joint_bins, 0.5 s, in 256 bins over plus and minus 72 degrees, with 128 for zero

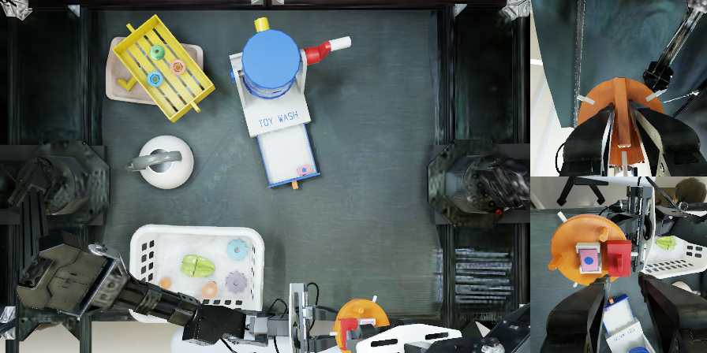R joints 31 -6 -12 3 83 -57, -216 -128 346, -26 32 -91, 5 95 32, 26. L joints -33 39 -5 136 62 21, -241 -139 256, 10 -95 29, 97 3 -26, 12. Camera 8 16 870, 1 -1 -100, 0 -100 1

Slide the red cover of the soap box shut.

129 127 135 128 120 129 109 128 128 128 128 128 128 0
